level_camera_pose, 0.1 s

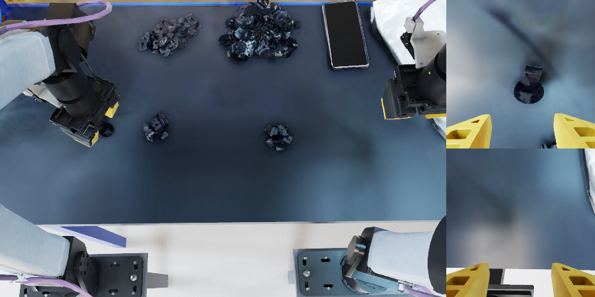R 276 558 250, 1 100 0, 100 -1 3, 45. L -244 657 275, 0 100 -4, 44 4 90, 43. Camera 701, -3 95 32, 100 3 0
R569639312501600500600499503045 L439664319500600496544504590043

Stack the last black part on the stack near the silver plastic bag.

R569639312500600500600500503045 L439662320501600500546500589043
